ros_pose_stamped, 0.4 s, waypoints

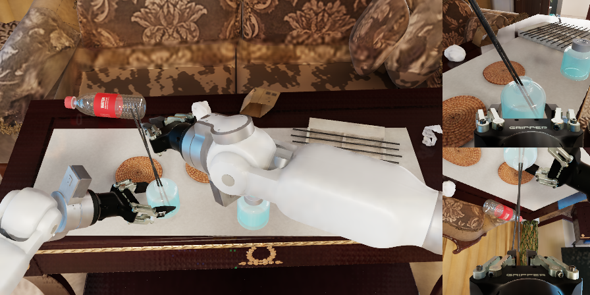R 678 151 250, 70 57 -42, -63 77 0, 15. L 673 143 34, 51 -70 -50, -81 -58 0, 68. Camera 8 -3 886, 69 2 -72, 1 -100 -2
right_pose: {position: {x: 0.6779, y: 0.1510, z: 0.2499}, orientation: {x: -0.284, y: 0.794, z: 0.179, w: 0.507}}
right_gripper: {position: 0.0155}
left_pose: {position: {x: 0.6731, y: 0.1435, z: 0.0342}, orientation: {x: 0.770, y: -0.395, z: 0.447, w: 0.227}}
left_gripper: {position: 0.0680}

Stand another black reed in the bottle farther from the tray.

right_pose: {position: {x: 0.6582, y: 0.1009, z: 0.2599}, orientation: {x: -0.209, y: 0.809, z: 0.206, w: 0.509}}
right_gripper: {position: 0.0157}
left_pose: {position: {x: 0.6731, y: 0.1435, z: 0.0342}, orientation: {x: 0.771, y: -0.394, z: 0.445, w: 0.229}}
left_gripper: {position: 0.0578}
